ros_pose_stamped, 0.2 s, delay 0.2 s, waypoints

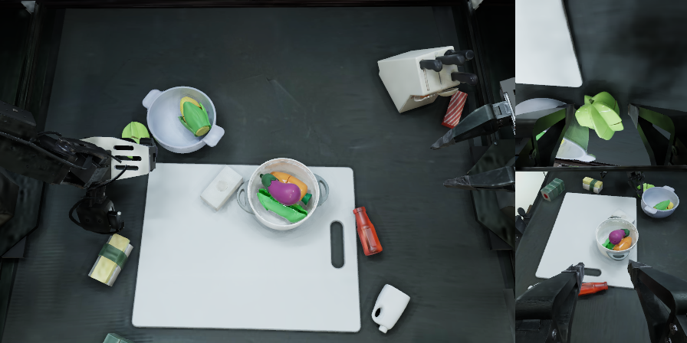R -23 -231 237, -9 89 -45, 100 10 0, 42. L 90 212 25, 42 -20 -89, 11 98 -16, 60. Camera -225 13 761, 35 -2 -94, -2 -100 1
right_pose: {position: {x: -0.0231, y: -0.2314, z: 0.2369}, orientation: {x: -0.573, y: -0.632, z: -0.350, w: 0.388}}
right_gripper: {position: 0.0423}
left_pose: {position: {x: 0.0897, y: 0.2125, z: 0.0249}, orientation: {x: 0.037, y: 0.970, z: -0.093, w: 0.220}}
left_gripper: {position: 0.0603}

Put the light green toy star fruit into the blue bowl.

right_pose: {position: {x: -0.0233, y: -0.2319, z: 0.2373}, orientation: {x: -0.573, y: -0.633, z: -0.350, w: 0.386}}
right_gripper: {position: 0.0417}
left_pose: {position: {x: 0.0898, y: 0.2131, z: 0.0255}, orientation: {x: 0.033, y: 0.970, z: -0.095, w: 0.220}}
left_gripper: {position: 0.0200}
